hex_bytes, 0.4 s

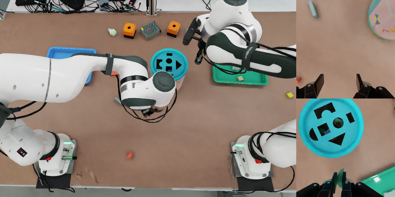R 225 731 482, -6 100 7, 46 -4 89, 15. L 17 825 253, -5 100 5, 87 2 50, 68. Camera 1024, -2 93 36, 100 2 0

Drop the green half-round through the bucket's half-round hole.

A5D6557D683A7FE569FF669958E8E082E80E69640C
